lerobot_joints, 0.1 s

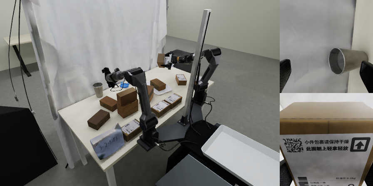R joints -18 76 -37 -64 -40 -3, 387 -286 286, 92 32 -22, 37 -54 75, 83. L joints -5 109 -75 70 -10 14, 548 210 232, 87 -24 -44, -46 -4 -89, 98. Camera -414 759 815, 60 -57 -56, -69 -73 0
{"right_j1.pos": -18.3, "right_j2.pos": 75.9, "right_j3.pos": -37.2, "right_j4.pos": -64.0, "right_j5.pos": -39.9, "right_j6.pos": -3.1, "right_grip.pos": 83, "left_j1.pos": -4.8, "left_j2.pos": 109.4, "left_j3.pos": -74.6, "left_j4.pos": 70.2, "left_j5.pos": -10.3, "left_j6.pos": 14.1, "left_grip.pos": 98}

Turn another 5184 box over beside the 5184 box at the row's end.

{"right_j1.pos": -23.8, "right_j2.pos": 71.1, "right_j3.pos": -33.9, "right_j4.pos": -55.4, "right_j5.pos": -26.0, "right_j6.pos": 4.5, "right_grip.pos": 69, "left_j1.pos": -4.1, "left_j2.pos": 112.4, "left_j3.pos": -77.7, "left_j4.pos": 55.4, "left_j5.pos": 12.1, "left_j6.pos": 27.2, "left_grip.pos": 100}
